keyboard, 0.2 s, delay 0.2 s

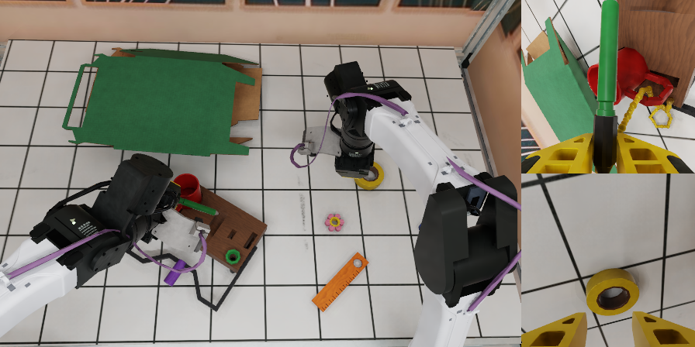R 218 771 410, 16 98 14, 14 -16 98, 28. L -125 698 296, 20 77 60, -44 62 -65, 14. Camera 859, 4 90 44, 100 -5 0

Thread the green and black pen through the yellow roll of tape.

R> d6 f1 w5 k1 q1 l2 L> s1 x14
